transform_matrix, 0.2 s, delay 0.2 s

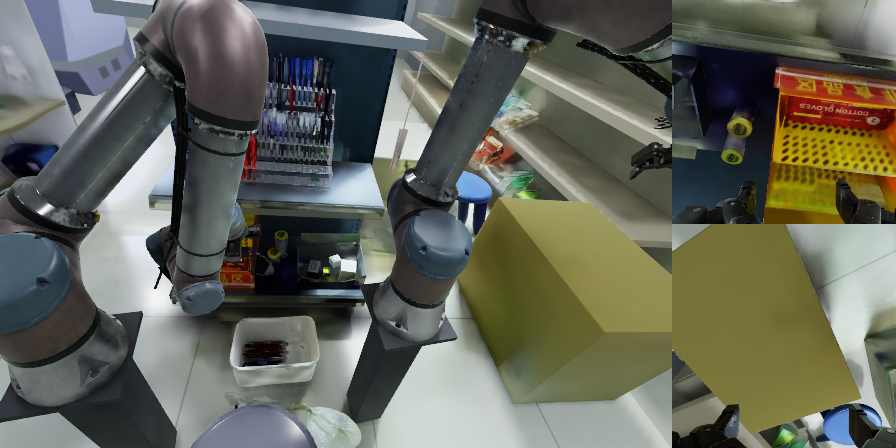R 97 -925 252, 36 -31 -88, 61 79 -3, 87. L 388 51 -98, 62 -5 -78, 4 100 -4, 67. Camera -339 5 566, 73 -25 -64, -23 -97 12
right matrix: -0.701 0.615 0.361 0.097 0.530 0.788 -0.312 -0.925 -0.476 -0.027 -0.879 0.252; gripper: 0.087
left matrix: -0.785 0.039 0.618 0.388 0.007 0.998 -0.055 0.051 -0.620 -0.039 -0.784 -0.098; gripper: 0.067

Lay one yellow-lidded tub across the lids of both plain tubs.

right matrix: -0.701 0.615 0.361 0.097 0.531 0.788 -0.312 -0.925 -0.476 -0.027 -0.879 0.252
left matrix: -0.636 -0.209 0.743 0.435 -0.182 0.976 0.119 -0.044 -0.750 -0.059 -0.658 -0.229; gripper: 0.068
